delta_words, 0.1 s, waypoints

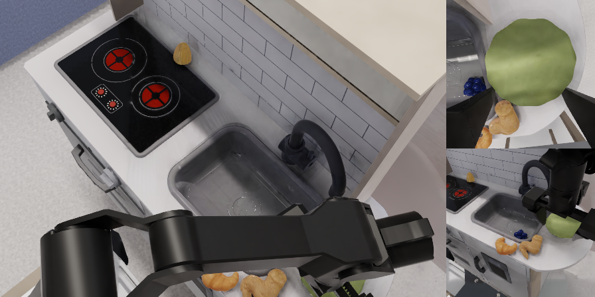R 136 695 143, 7 100 5, 55 1 -84, 82. Camera 795, 0 89 46, 100 0 0

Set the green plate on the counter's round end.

R right 16 down 26 near 8 tipnear 1 cw 1 tipleft 1 close 5
